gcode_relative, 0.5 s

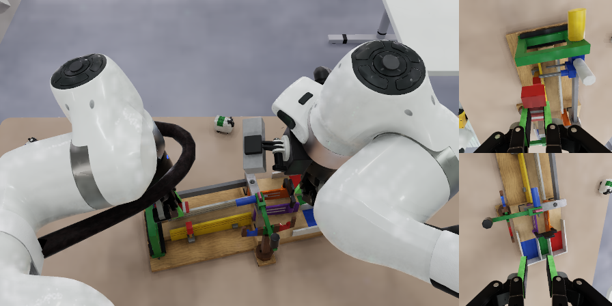R 408 -80 228, 29 8 -95, 96 5 29, 29. L 403 138 157, 7 -22 -97, 99 16 4, 21. Camera -13 47 836, 62 -1 -79, -2 -100 0

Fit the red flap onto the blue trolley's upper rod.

T1 G91 G1 X44.4 Y-71.3 Z-7.1 A4.3 B10.2 C-44.2 S29.6
T2 G91 G1 X-5.6 Y-16.1 Z-48.7 A-0.6 B-0.3 C1.9 S0.0
